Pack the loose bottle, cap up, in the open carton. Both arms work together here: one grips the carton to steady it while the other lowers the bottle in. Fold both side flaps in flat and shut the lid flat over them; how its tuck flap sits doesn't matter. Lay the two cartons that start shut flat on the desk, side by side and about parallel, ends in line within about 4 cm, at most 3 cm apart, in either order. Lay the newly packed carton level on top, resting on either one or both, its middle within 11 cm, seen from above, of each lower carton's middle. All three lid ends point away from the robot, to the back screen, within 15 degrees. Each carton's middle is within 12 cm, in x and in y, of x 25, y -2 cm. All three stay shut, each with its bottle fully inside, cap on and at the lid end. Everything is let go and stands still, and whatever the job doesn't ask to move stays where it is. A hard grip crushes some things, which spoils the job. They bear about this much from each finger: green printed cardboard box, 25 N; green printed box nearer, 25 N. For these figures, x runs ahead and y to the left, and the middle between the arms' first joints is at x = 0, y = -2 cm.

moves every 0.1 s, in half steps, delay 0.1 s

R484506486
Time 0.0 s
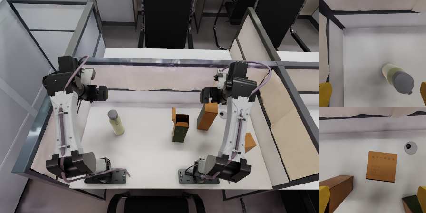C557 R568656358499588548600503496094 L432658363503588548600497499094

R468512470501500496500
R453514452505504493500
R452508442511508491500
R461506447511512493500
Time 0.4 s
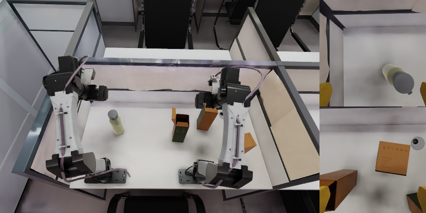C557 R559660350499588548600501501094 L432658363503588548600497499094

R467514448511514493500
R469522448511514495500
R471524447511514495500
R473526449516516498500
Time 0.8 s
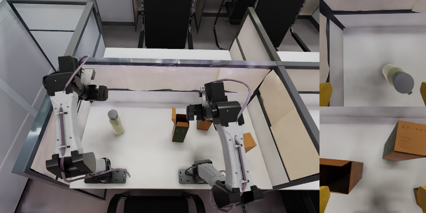C557 R550665339500586551600498503094 L432658363503588548600497499094

R476532453518516500500
R481532460518518502500
R480534470521520503500
R477542479521520503500
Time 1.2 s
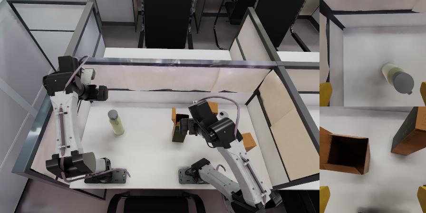C557 R543673330499583556600498506094 L432658363503588548600497499094

R489528491519522504500
R490522501521524505500
R487520506523522503500
R483522506521518503500
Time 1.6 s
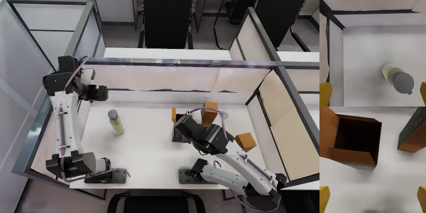C557 R539679327500580560600497503094 L432658363503588548600497499094

R487516510521518503500
R487512512518516502500
R492504513516514502500
R492500513517512504500
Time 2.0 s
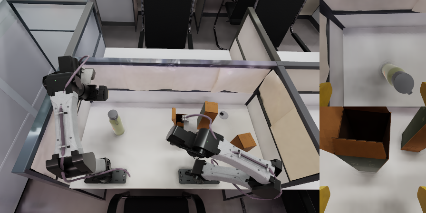C557 R536683327503577564600497499094 L432658363503588548600497499094

R491500511517510504500
R489502509517510504500
R489504511517510504500
R489504511517510504500
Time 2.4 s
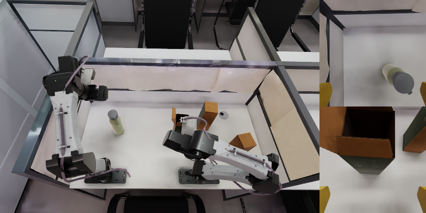C557 R534684327504574567600498497094 L432658363503588548600497499094

R491500511515508504500
R493496511512508502500
R497494510510506503500
R499492510510504503500
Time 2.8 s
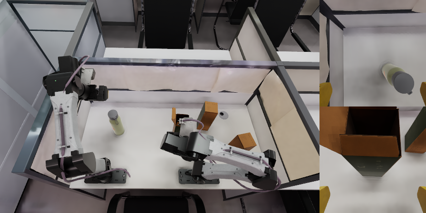C557 R533685328505572569600499494094 L432658363503588548600497499094

R499492508510502501500
R501492508508502501500
R501492508508502501500
R501494506506502501500
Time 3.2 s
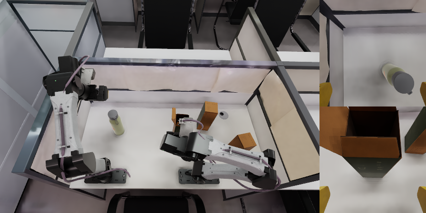C557 R533685328505571570600499494094 L432658363503588548600497499094

R501496504
hold
hold
hold
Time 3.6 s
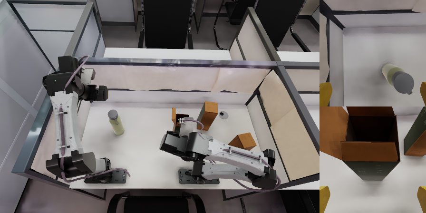C557 R533684329505570572600500493094 L432658363503588548600497499094

hold
R503512510502504502500
R507524521504508503500
R510534527506508499500
R512538529507506493500
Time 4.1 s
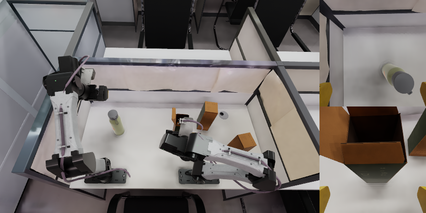C557 R532689332504567574599506489094 L432658363503588548600497499094

R512534531507502491500
R514528532507500489500
R515520534507498489500
R515518534506496487500
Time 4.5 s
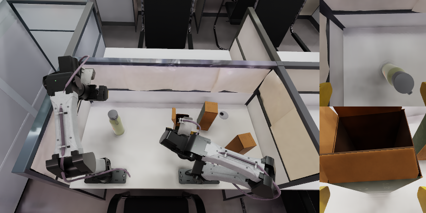C557 R533693338506563578599508486094 L432658363503588548600497499094

R510518531502492484500
R504520528500490482500
R500516516496490482495
R501514506492490485495
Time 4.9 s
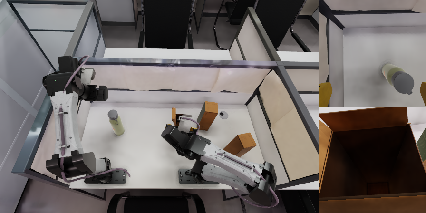C557 R533695342508560580599503488091 L432658363503588548600497499094

R500512500493492491492
R500508500493494495492
R500508498494496497492
R498508498494496499492
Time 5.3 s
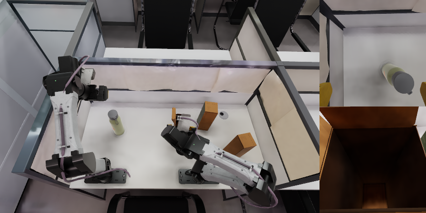C557 R533695342508560580599500490081 L432658363503588548600497499094

R498506498494498501492
R498504498496498501492
R498502500498500500492
R500500500500500500492
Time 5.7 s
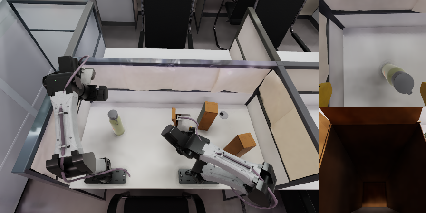C557 R533696342507562578600500491067 L432658363503588548600497499094

R500500500500500500494
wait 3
R498480502502500502507
R495462505
R498456502
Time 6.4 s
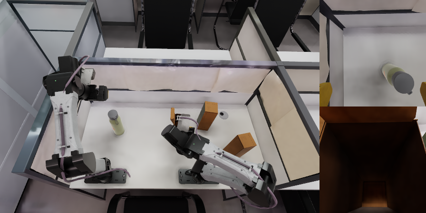C557 R533695342508563578600499491066 L432658363503588548600497499094

R496452502502500504500
R498464502
R497470504
R497476504
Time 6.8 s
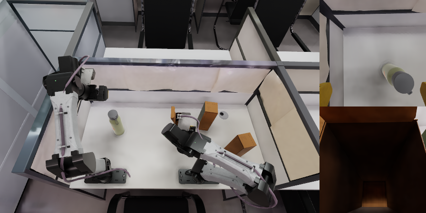C557 R534693342508563577600498491066 L432658363503588548600497499094

R497476504
R495476505504502503500
R497476504504502503500
R497482504
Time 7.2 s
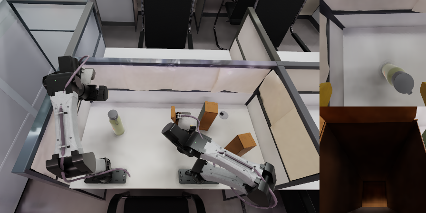C557 R533691342507563578600499491066 L432658363503588548600497499094

R498490502
R500494502
R500496502
hold
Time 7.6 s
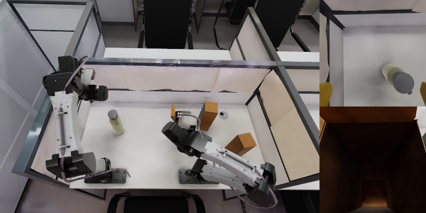C557 R533690342507562578600500491066 L432658363503588548600497499094

hold
hold
hold
hold
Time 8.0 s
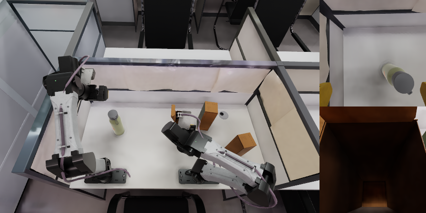C557 R533690342508562578600500490066 L432658363503588548600497499094

hold
hold
R478500505498502498500
R457500512496504499500
R436500522496512499500
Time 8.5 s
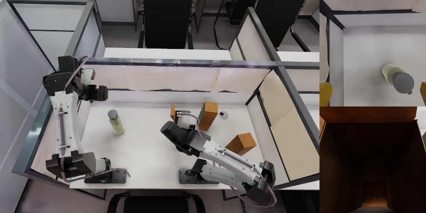C557 R530689343509563577599498490066 L432658363503588548600497499094

R429498529496520501500
R435494529500524502500
R435498531502526504500
R431494531507528507500
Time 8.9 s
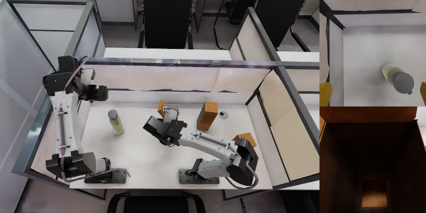C557 R517690349521565573597492479066 L432658363503588548600497499094

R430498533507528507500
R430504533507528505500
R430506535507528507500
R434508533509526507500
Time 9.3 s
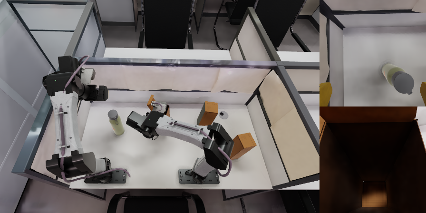C557 R504691356531564570593492465066 L432658363503588548600497499094

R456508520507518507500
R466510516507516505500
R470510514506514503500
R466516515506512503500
